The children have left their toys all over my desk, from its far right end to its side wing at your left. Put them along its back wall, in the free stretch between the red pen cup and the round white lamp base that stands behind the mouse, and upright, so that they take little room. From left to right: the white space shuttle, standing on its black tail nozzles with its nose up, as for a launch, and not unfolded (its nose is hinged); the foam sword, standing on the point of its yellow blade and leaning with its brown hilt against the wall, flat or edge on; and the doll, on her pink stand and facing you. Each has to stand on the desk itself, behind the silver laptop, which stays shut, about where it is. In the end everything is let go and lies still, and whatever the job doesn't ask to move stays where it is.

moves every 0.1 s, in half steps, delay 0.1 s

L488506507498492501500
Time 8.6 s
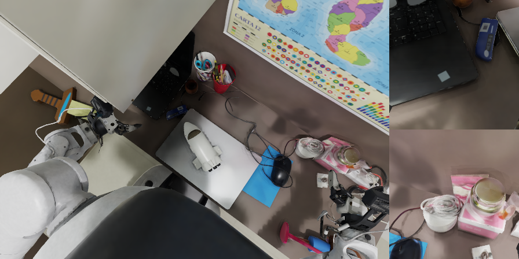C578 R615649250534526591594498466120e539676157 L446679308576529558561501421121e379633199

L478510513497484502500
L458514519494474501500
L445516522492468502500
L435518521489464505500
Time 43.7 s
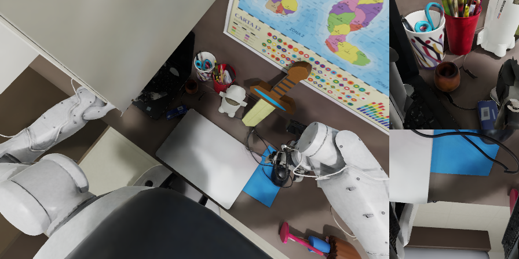C578 R571671253497599486589497455094e594595188 L474667330595505532532500405081e366638252

R535508446495538499500e507482449
R535508446495538499500e504480449
R540506446497538495500
R537508445500540496500
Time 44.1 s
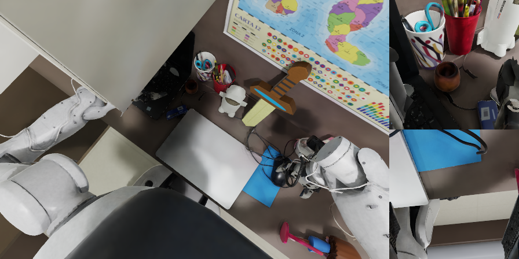C578 R578672243493599484573494432094e595591178 L474667330595505532532500405081e366638252

R542506442498540492500e470404467
R546504441498538489500
R541506440499538491500
R535508439499538491500
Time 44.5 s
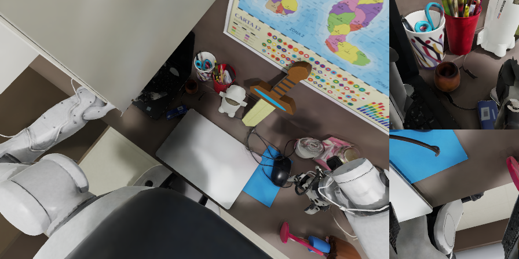C578 R585674232493599487550492414094e590577171 L474667330595505532532500405081e366638252

R537508438498538489500e473454467
R535508439501538490500
R536510436500536488500
R531512435500536488500e480476459
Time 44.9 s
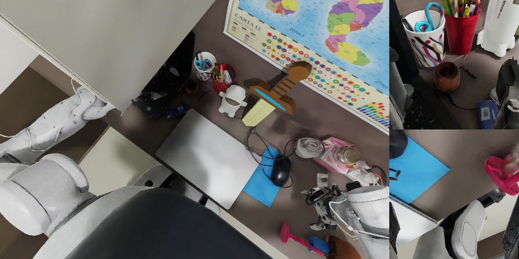C578 R593676221497599489523491403094e586570163 L474667330595505532532500405081e366638252

R529510433502536487500
R529510433501536486500
R526512435501534486500e475478466
R525510433502530485500e468464482
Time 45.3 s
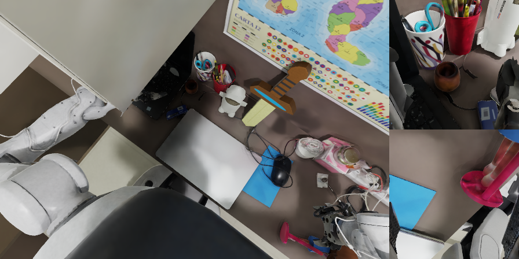C578 R600678208504599491496491400094e583567153 L474667330595505532532500405081e366638252

R526508431499528482500
R520508436498524485500
R511508456499516491500e475464520
R509506464499512491500e474458534
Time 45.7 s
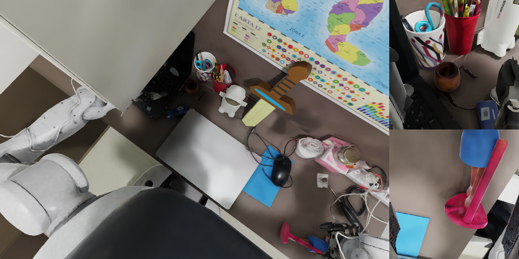C578 R605680197515599491475495403094e577561151 L474667330595505532532500405081e366638252

R508506460495510491500
R502508464496510493500
R503504475499508494500
R502504480500506496500e490486515
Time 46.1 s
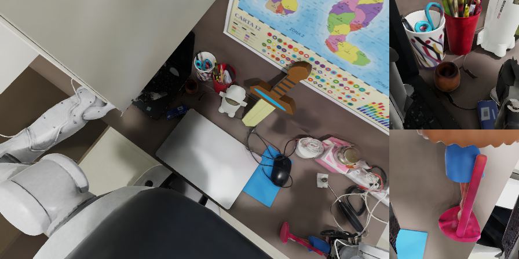C578 R607681191520597488468495405094e574557154 L474667330595505532532500405081e366638252

R500502488e491486520
R497504483497502499500
R497506483499504498500
R499506482498504497500
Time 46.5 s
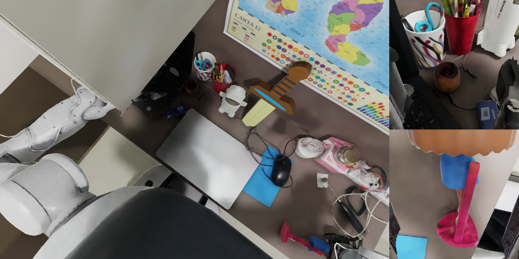C578 R609681188523597488465496406094e572555156 L474667330595505532532500405081e366638252

R500504484498504497500
R498502489
R497502495
hold
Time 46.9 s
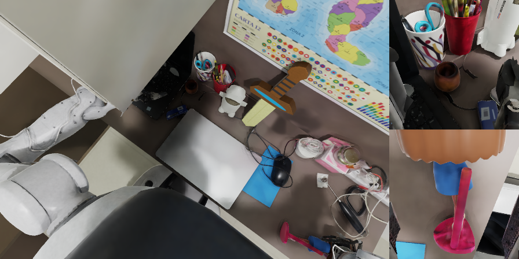C578 R609682186524596487463497407094e573555156 L474667330595505532532500405081e366638252

R496502498
R496502498
R496502498
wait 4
R495526503496496500500
R492552507491492501500
R491540505495494503500
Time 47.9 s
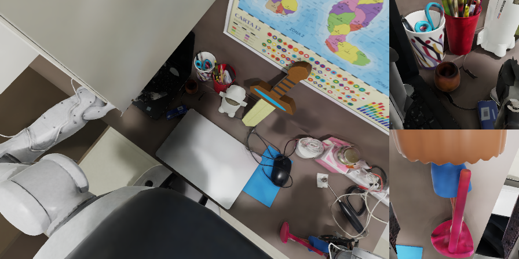C578 R608685186525596485465494407094e574556157 L474667330595505532532500405081e366638252

R497536502497496502500
R505538501
R502538499
R502524499
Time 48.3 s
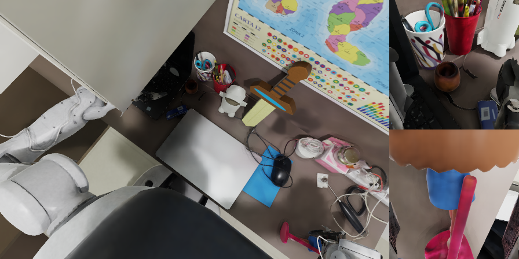C578 R608693186524596483467492406094e581562161 L474667330595505532532500405081e366638252

R502520499498498501500e510512517
R504520500e510510517
R506518499
R504514500
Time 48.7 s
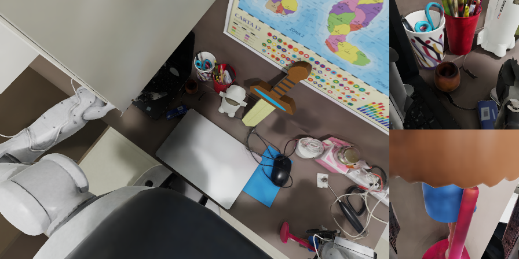C578 R608698186524596483468491406094e583565163 L474667330595505532532500405081e366638252

R504514500
R505514501
R505514501
R505508501
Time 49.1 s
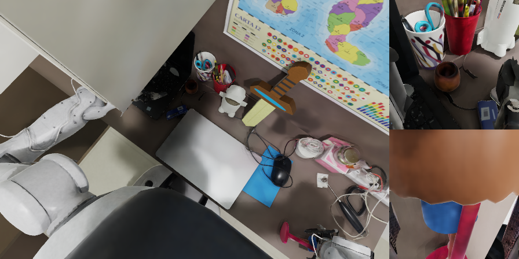C578 R608700185524596483468491406094e585567164 L474667330595505532532500405081e366638252

R503504501
hold
hold
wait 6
R500500500500500500460
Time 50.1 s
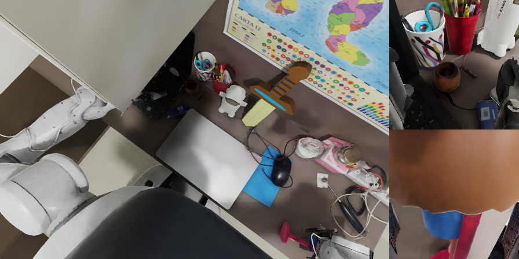C578 R609701185524596483468491406094e585568164 L474667330595505532532500405081e366638252

R500502500500500500460
R500490500500500500460
R500478500500500500460
R498460501500500500460
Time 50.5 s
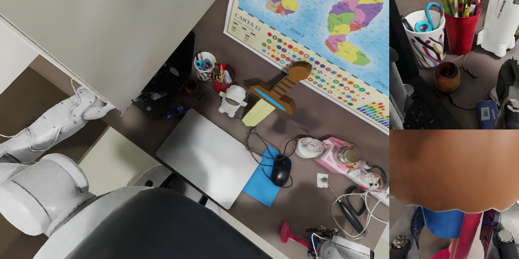C578 R609700185524596483468491406049e585567163 L474667330595505532532500405081e366638252

R496448505500500500460
R499466505500500500460
R501488502500500500460
hold
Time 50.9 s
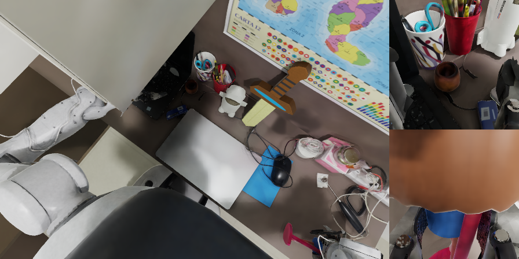C578 R609693186524596483469491406045e581562162 L474667330595505532532500405081e366638252

hold
hold
R500486500 L500502500
R502476503500498500490
R507470526505482492490
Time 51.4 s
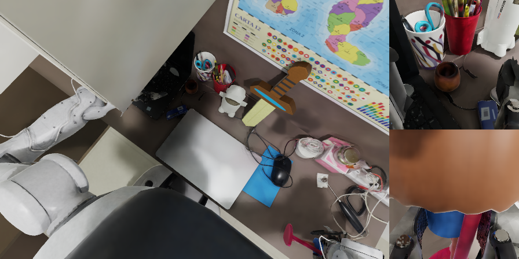C578 R609691186524596483469491406045e580561162 L474667330595505532532500405081e366638252

R510468543508468486490
R507478550508464486490
R506486552508466486490
R502492550511466487490
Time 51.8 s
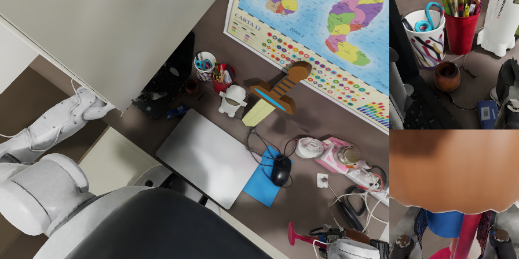C578 R611686195535593494489497401045e577557162 L474667330595505532532500405081e366638252

R500496549511464487490
R497498546509466488490e499498514
R496500547510466489490e500498516
R495500545510464489490
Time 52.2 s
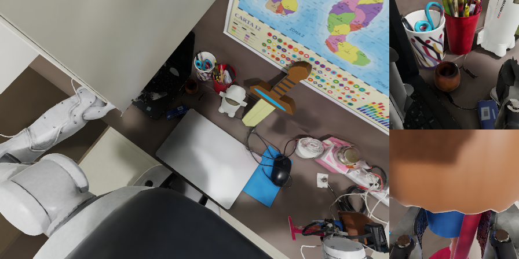C578 R612685206544589512515505401045e577557163 L474667330595505532532500405081e366638252

R494500544510464489490
R490502541512466488490
R488502542513466490490
R481502542512466493490
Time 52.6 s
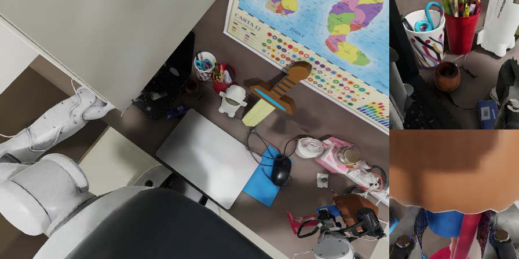C578 R612684216546583532542511410045e578558165 L474667330595505532532500405081e366638252

R481500542513468490490
R477498540514466492490
R471498537512466493490
R470494535513468490490
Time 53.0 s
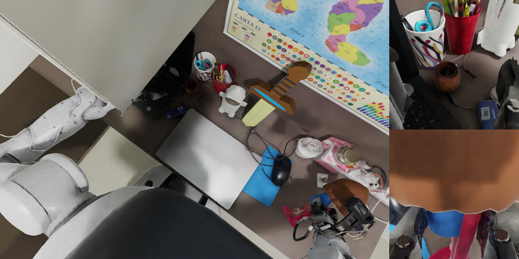C578 R608683226541575552565516425045e579560166 L474667330595505532532500405081e366638252

R465494538514466492490
R458494535515466493490
R460492534515468493490
R456492531515468493490
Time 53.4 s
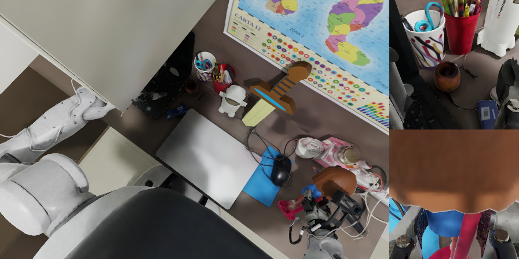C578 R599680235529565571584518449045e581562168 L474667330595505532532500405081e366638252

R451488532516468492490
R448488529516468492490
R445488529517466494490
R442488528517466494490 L507502489499504498500
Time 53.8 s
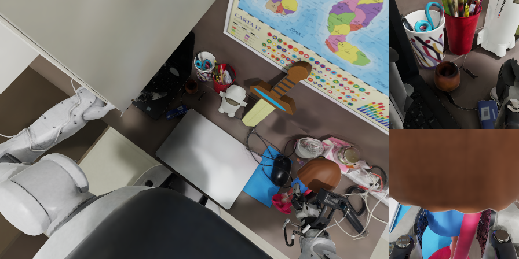C578 R589677241515555582594517471045e584565170 L474667330595505532532500405081e366638252

R444488527517468494490 L516504476499508498500
R440486525519468496490 L526504458501518497500
R440486525521468496490 L534502444502526496500
R438486521520468497490 L536506443501528497500
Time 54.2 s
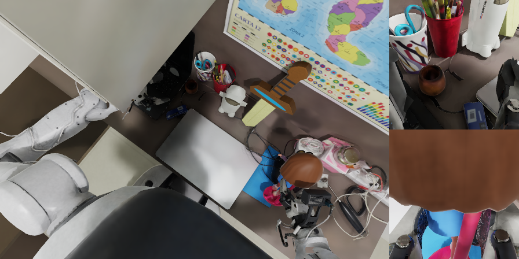C578 R577674247495543590599515498045e586569172 L478668323597503523523499403081e367639253

R438488521520468497490 L536506440501528497500
R437488520521466499490 L536506440502528496500
R438490517520466502490 L538506439501530497500
R439490516520468502490 L539504441501530497500
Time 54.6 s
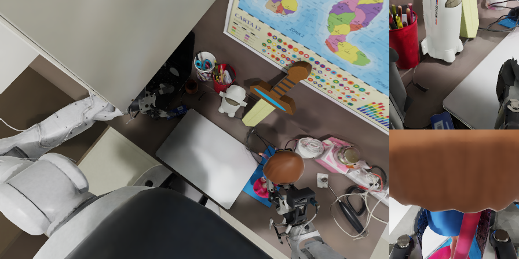C578 R564671251473529592596512525045e589575174 L486669310600501502502500400081e369640258

R439490516520468502490 L537502442503530498500
R440492513519468505490 L536504440503530498500e518500545
R440494513519466505490 L536502440502530496500e519498551
R440496513519466507490 L536506440503530498500
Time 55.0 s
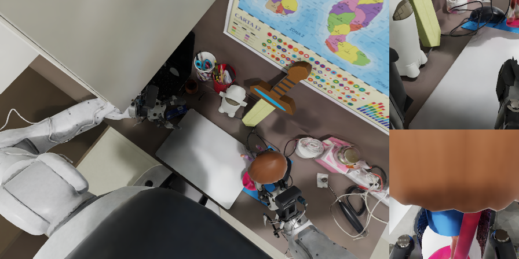C578 R549669254448514584585507552045e592583180 L494670296597499477477502403081e373643266

R442496512519466507490 L536504440503530498500
R441498510519466507490e510552524 L538502439503530498505
R440500509518466510490e508556521 L539500441505530497505e538510547
R447504509516470511490 L537500445505530497500e538504552
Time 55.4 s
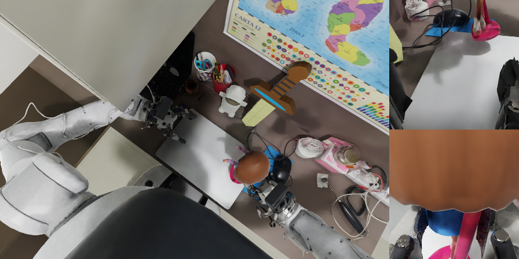C578 R538668255430502571571503570045e593591186 L501671284591499459459504409084e379646272

R453508507513474511490 L529504452506526499500
R464506506510480508490 L523502465505518497500
R472512503508484505490e504544502 L517500471505516497500e522496529
R476514503506486506490e506546491 L515500475506514499500e519488535
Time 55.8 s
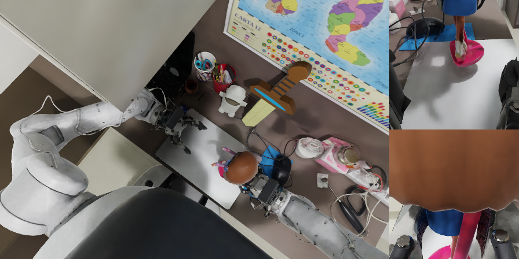C578 R529669256417491556556500583044e593601193 L507671274582498443443509418086e386648279

R484512505506492506490 L513502478509512499500
R486510504505492504490 L510500482506508499500
R489506502502494503490 L507498489e507484524
R496506500e506524482 L502500496e503476528
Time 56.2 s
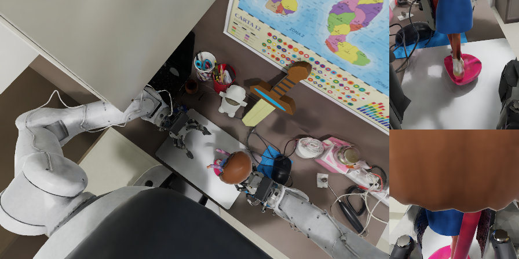C578 R526672257415488551552499586044e593607193 L509672271579500438439512422086e388647283

R497508499e508526474
R501510502
R498510501
R498510501 Le503480520
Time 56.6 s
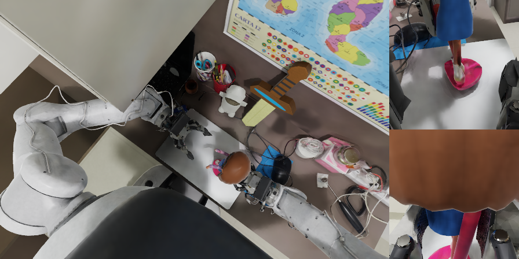C578 R526674257415488551551499586044e594610191 L509672270578501437438513423086e389644286

R498506501e502520485 Le503476524
Re503516482
hold
hold
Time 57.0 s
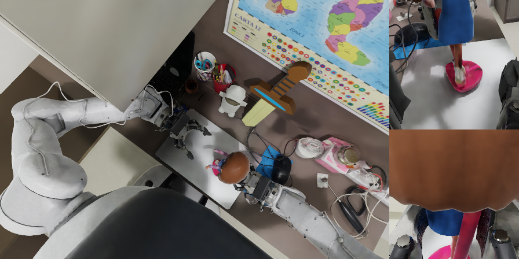C578 R526675257415487551551499586044e594613189 L509672270578501438438512423086e389642288

hold
hold
hold
hold
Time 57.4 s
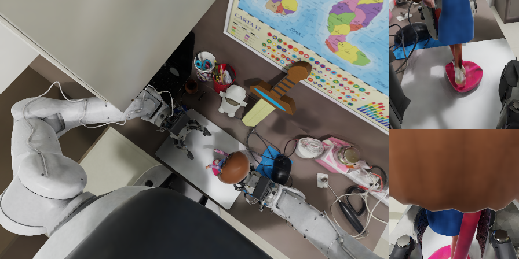C578 R526675257415487551551499586044e594613189 L509672270578501438438513423086e389642289

hold
hold
R500506500
R500512500
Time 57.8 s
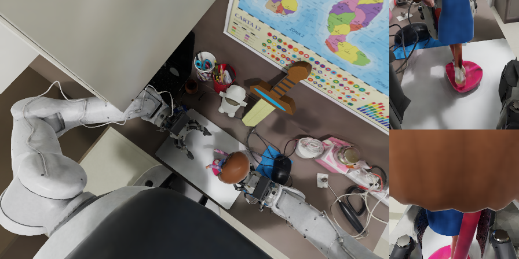C578 R526675257415487551551499586044e594613189 L509672270578501438438512422086e389641289

R500512500
R498512501
R497512499e502522487
R497516499e501524483
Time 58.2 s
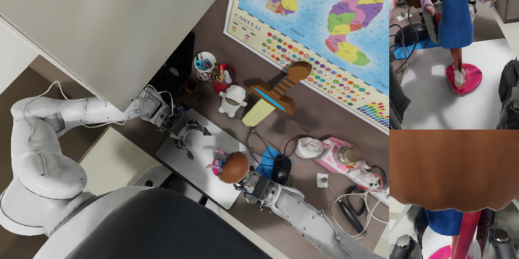C578 R526677257415487551551499586044e594615190 L509672270578501438438512422086e389641289

R500500500
R500500500500500500490
hold
hold
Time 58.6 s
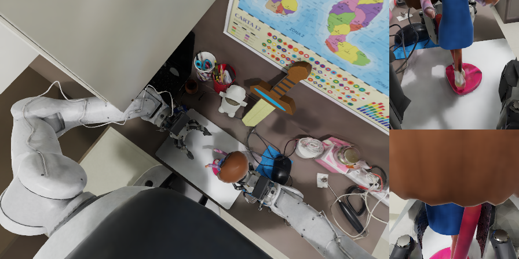C578 R526677257415486551551499586044e594617188 L509672270578501438438512422086e389641289

hold
R499502498500500500540
R500502500500500500540
R500500500500500500537
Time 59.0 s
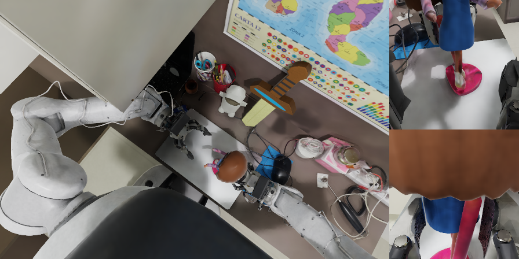C578 R526677257415486551551499586059e594617188 L509672270578501438438512422086e389641289

R500500500500500500518
R500500500500500500505
hold
hold
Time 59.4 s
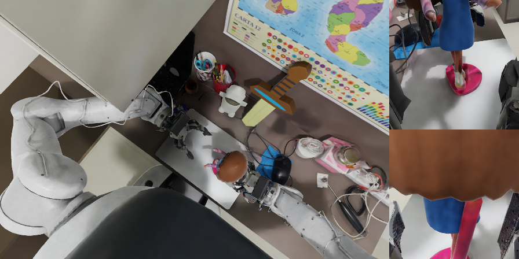C578 R526677257415486551551499586087e594617188 L509672270578501438438512422086e389642289

hold
R512500493 L511514491499502498500
R521502485 L521526485
R544504476 L536528474497502499500
R556502468e509504450 L546524468499504498500
R564502466e509504438 L545512466e537520508
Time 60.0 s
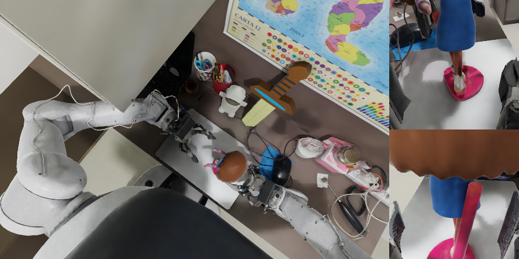C578 R531677253414485550550499586087e595617184 L514676267577499436437512423086e394646288

R566498467 L538502470e527508509
R565498468499502498500 L532500471
R565494468496506493500 L532498469
R565486468494508490500e501484417 L534496468
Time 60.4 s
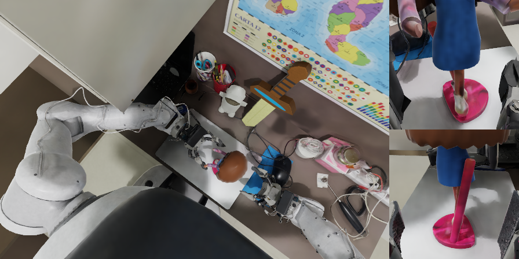C578 R544677246415486551551500586087e596616174 L521678261577500436437513424086e400650288

R563482469493508492500e497488410 L534496468
R564478475499512494500 L527496474
R557484475499512494500 L517496482
R548486478498510497500 L513498487e512498509
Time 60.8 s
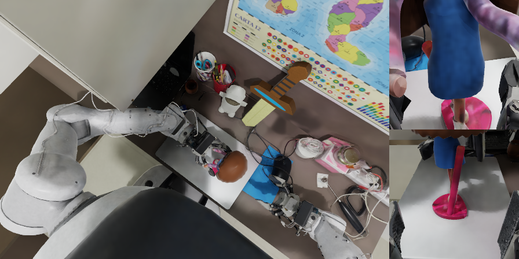C578 R556674240417493556556500583087e596613160 L527677256577499436436513424086e404653288

R536490483499506498500 L513498490e511496510
R528492488 L508500493
R522494489499504498500e492504472 L502500496
R520496490e491504470
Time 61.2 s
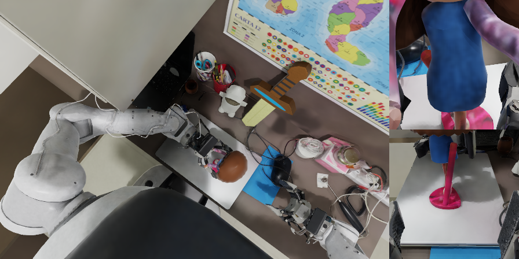C578 R563672236419495559559500581087e595612154 L529677254577499436436513424086e405653288

R517496490499504498500
R514496492
R510496494
R511494495
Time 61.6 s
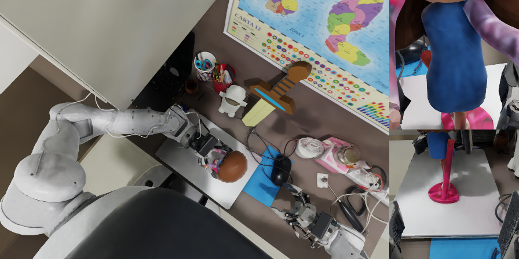C578 R566671234421496561561500580087e594612150 L529677254577499436436513424086e405653289

R513496494499502498500 Le502492511
R513496494 Le502490511
R507498496
hold
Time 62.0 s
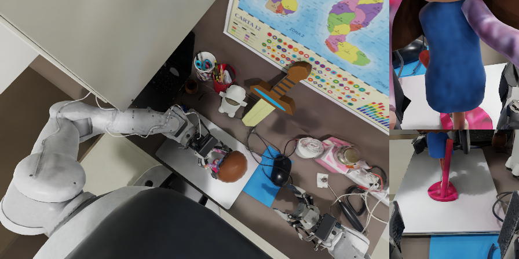C578 R568670233421497561561500579087e594612149 L529677254577499436436513424086e406652290

hold
hold
hold
hold
hold
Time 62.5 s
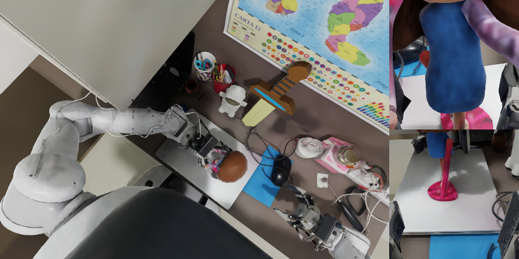C578 R568670233421497561561500579087e594612148 L529677254577499436436513424086e406652290

L500502500500500500460
L498504501500500500460
L498490501500500500460
L500476500501498502460
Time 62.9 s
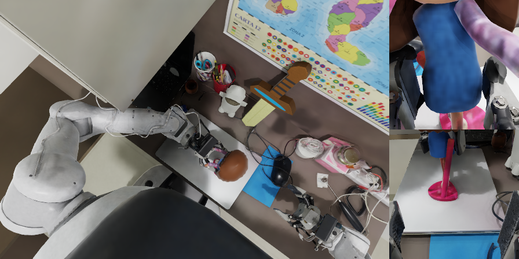C578 R568670233421497561561500579087e594612148 L529677254577499436436512424052e406651290

L509456511491506505460
L515444521481514507460
L538464540477510509460
L552486548476508510490
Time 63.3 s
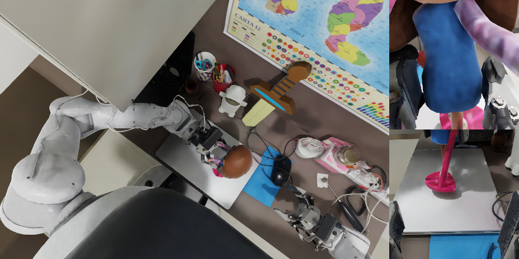C578 R568670233421497561561500579087e594612148 L531669256573497432432501427052e409650293

L562496544481500507490e567494522
L568498538486490504490e558490519
L565498531489488505490
L567494525493484500490
